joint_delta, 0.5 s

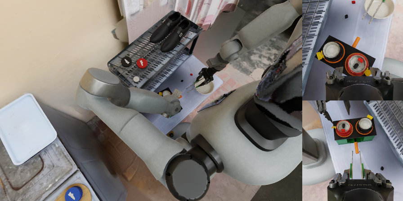R joints 63 33 -152 127 57 -15 -6, 247 -252 204, 8 30 -95, 96 -27 0, 37. L joints 157 77 -69 -118 -107 12 -34, 245 -45 144, 12 -34 -93, -94 -33 0, 72. Camera 88 256 1091, 27 -21 -94, -62 -79 0

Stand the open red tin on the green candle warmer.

R500500500500500500500498 L270392458409290521477501
